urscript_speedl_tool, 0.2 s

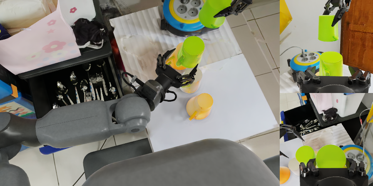R 231 710 489, -57 82 3, 5 0 100, 74. L 148 803 359, 58 31 75, 79 -1 -61, 89. Camera 982, 0 96 28, 100 0 0

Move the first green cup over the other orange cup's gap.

speedl(in_tool([0.000, 0.000, 0.000, 0.00, 0.00, 0.00]), a=5) # right
rq_move(73) # right
speedl(in_tool([0.000, 0.002, 0.113, 0.00, 0.00, 0.00]), a=5) # left
rq_move(0) # left
